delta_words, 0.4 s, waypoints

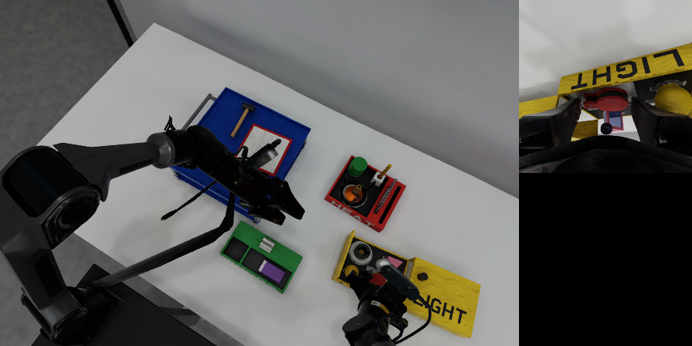R 277 793 63, 44 78 45, -70 -1 71, 62. L 57 626 181, 78 43 -46, -45 89 6, 62. Camera 835, 0 92 39, 100 0 0

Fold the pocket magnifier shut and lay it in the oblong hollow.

R left 15 up 30 near 18 tipaway 0 open 1 L right 17 near 10 tipaway 0 open 1
